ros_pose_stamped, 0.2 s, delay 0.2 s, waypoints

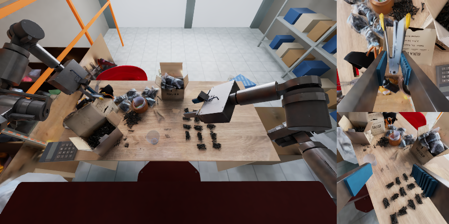R 333 -95 244, 33 58 -74, 86 -50 0, 73. L 484 419 160, -4 -31 -95, -100 9 1, 22. Base. Head 0 57. Camera 63 1 634, 54 0 -84, 0 -100 0
right_pose: {position: {x: 0.3332, y: -0.0946, z: 0.2441}, orientation: {x: -0.809, y: -0.465, z: -0.310, w: 0.181}}
right_gripper: {position: 0.0729}
left_pose: {position: {x: 0.4840, y: 0.4189, z: 0.1603}, orientation: {x: 0.666, y: -0.729, z: 0.103, w: 0.119}}
left_gripper: {position: 0.0224}
base: {forward: 0.0000, left: 0.0000, turn_left: 0.000}
head: {pan: 0.000, tilt: 1.000}

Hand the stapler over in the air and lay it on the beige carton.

right_pose: {position: {x: 0.3328, y: -0.0952, z: 0.2437}, orientation: {x: -0.808, y: -0.464, z: -0.314, w: 0.182}}
right_gripper: {position: 0.0740}
left_pose: {position: {x: 0.4840, y: 0.4089, z: 0.1353}, orientation: {x: 0.667, y: -0.728, z: 0.100, w: 0.123}}
left_gripper: {position: 0.0000}
head: {pan: 0.000, tilt: 0.994}
